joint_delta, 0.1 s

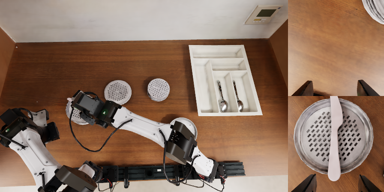R joints 64 129 116 -41 7 8, 273 267 165, 35 48 -80, 81 -59 -1, 39. L joints 47 74 60 -68 4 27, 164 414 155, 12 3 -99, 36 -93 1, 41. Camera 35 45 931, 36 -3 -93, -3 -100 2

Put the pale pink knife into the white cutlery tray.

R500549546502501501501 L500500500500500500499
